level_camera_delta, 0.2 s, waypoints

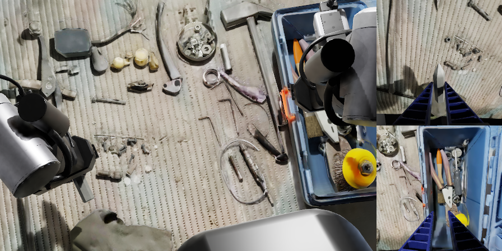R 210 896 223, 0 98 19, 99 -3 14, 27. L -186 991 115, 9 100 2, 90 -9 43, 22. Camera 1081, 0 98 20, 100 0 0

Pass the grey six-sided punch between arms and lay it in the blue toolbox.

R500500500500500500501 L504496503501500499478
